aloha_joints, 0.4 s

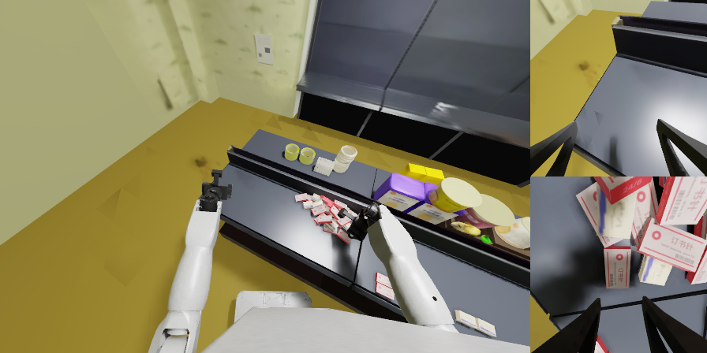R joints 8 -23 1 94 63 -44 86, 414 -356 79, -3 3 -100, 75 -66 -4, 46. L joints -5 9 1 -96 0 40 1, 605 294 178, 79 7 -61, -1 -99 -14, 89. Torso joints -135. Base. Camera 158 60 896, 58 1 -82, 2 -100 0
[-0.083, 0.151, 0.011, -1.683, -0.001, 0.694, 0.016, 0.99, 0.133, -0.406, 0.024, 1.639, 1.105, -0.768, 1.504, 0.51, -0.135, 0.000, 0.000, 0.000]

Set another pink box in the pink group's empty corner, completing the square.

[-0.083, 0.151, 0.011, -1.683, -0.001, 0.694, 0.016, 0.99, 0.122, -0.369, 0.019, 1.602, 1.111, -0.742, 1.484, 0.51, -0.135, 0.000, 0.000, 0.000]
